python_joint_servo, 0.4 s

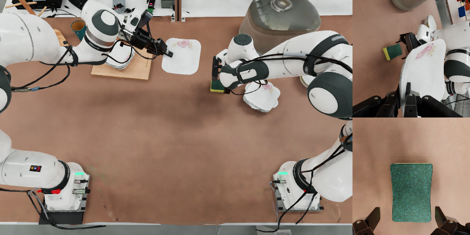R joints 39 24 -9 -126 6 149 -57, 473 -248 36, -1 -2 -100, 99 -12 -1, 89. L joints -6 14 -28 -115 -65 131 37, 479 45 294, -13 -82 -56, -35 -48 80, 10. Camera -92 7 1032, 36 1 -93, 0 -100 -1
right.servo_j([0.685, 0.418, -0.152, -2.206, 0.110, 2.598, -0.989])
right.gripper.move(0.089)
left.servo_j([-0.105, 0.247, -0.497, -2.003, -1.133, 2.293, 0.648])
left.gripper.move(0.010)

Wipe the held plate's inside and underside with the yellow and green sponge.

right.servo_j([0.667, 0.478, -0.132, -2.168, 0.137, 2.626, -0.995])
right.gripper.move(0.088)
left.gripper.move(0.000)
